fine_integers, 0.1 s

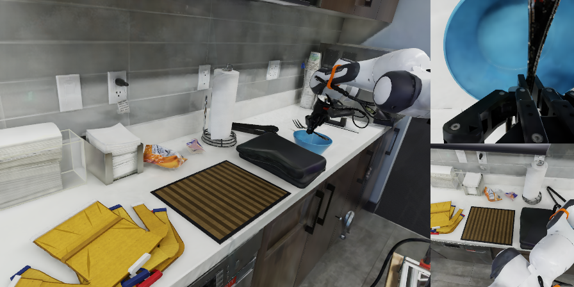R 548 -644 94, 25 -12 -96, 39 92 -1, 11. Camera 181 638 538, 52 -75 -41, -79 -60 11
54847,-64429,9374,5656,28160,-960,1073

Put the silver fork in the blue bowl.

57145,-66163,8084,5496,27271,-1027,25
